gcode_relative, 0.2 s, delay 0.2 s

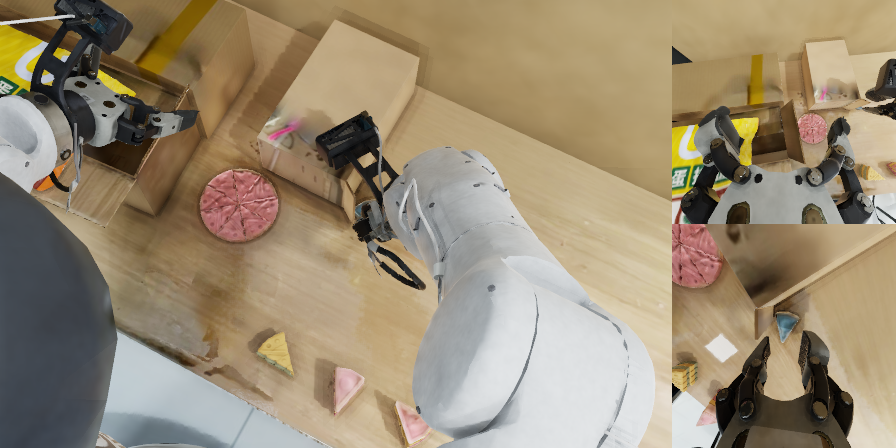R 513 -19 48, 19 35 -92, 87 -49 -1, 41. L 465 253 215, 82 -10 -56, -12 -99 0, 120. Camera 154 -152 965, 33 18 -93, 48 -88 0

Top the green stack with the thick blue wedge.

T1 G91 G1 X3.4 Y-0.7 Z-2.8 A0.1 B-0.2 C4.3 S40.2
